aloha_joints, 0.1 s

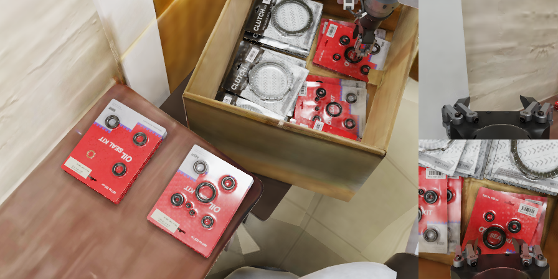R joints -132 -32 41 62 62 -14 -46, 409 -639 -124, 2 -7 -100, 73 -68 6, 63. L joints 99 -63 -73 -134 -41 34 21, 421 341 152, 94 -23 -27, -24 -97 1, 90. Camera 148 32 857, 28 -22 -94, -61 -79 0
[1.733, -1.095, -1.269, -2.346, -0.711, 0.597, 0.360, 1.00, -2.296, -0.563, 0.716, 1.078, 1.079, -0.252, -0.797, 0.70]

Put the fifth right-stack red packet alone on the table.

[1.733, -1.095, -1.269, -2.346, -0.711, 0.597, 0.360, 1.00, -2.394, -0.581, 0.754, 1.015, 1.114, -0.220, -0.802, 0.71]
